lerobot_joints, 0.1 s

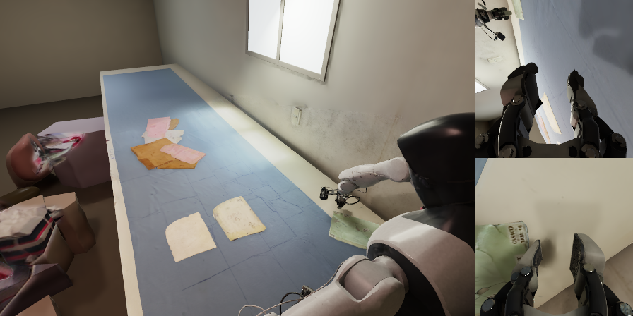R joints 19 -81 -83 -57 35 -13 33, 552 -325 29, 18 -19 -97, 67 -69 26, 36. L joints 94 -4 -29 -119 150 29 -4, 190 196 65, 45 -77 -45, -22 39 -89, 33. Camera -166 680 1077, 76 -35 -55, -42 -91 0
{"right_j1.pos": 18.9, "right_j2.pos": -81.2, "right_j3.pos": -82.8, "right_j4.pos": -57.5, "right_j5.pos": 34.7, "right_j6.pos": -13.3, "right_j7.pos": 33.4, "right_grip.pos": 30, "left_j1.pos": 94.2, "left_j2.pos": -4.1, "left_j3.pos": -29.0, "left_j4.pos": -119.2, "left_j5.pos": 150.3, "left_j6.pos": 28.6, "left_j7.pos": -3.9, "left_grip.pos": 27}

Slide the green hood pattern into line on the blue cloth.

{"right_j1.pos": 18.3, "right_j2.pos": -81.2, "right_j3.pos": -82.8, "right_j4.pos": -56.8, "right_j5.pos": 34.7, "right_j6.pos": -13.4, "right_j7.pos": 33.3, "right_grip.pos": 30, "left_j1.pos": 94.2, "left_j2.pos": -4.2, "left_j3.pos": -29.0, "left_j4.pos": -119.2, "left_j5.pos": 150.3, "left_j6.pos": 28.6, "left_j7.pos": -3.9, "left_grip.pos": 28}
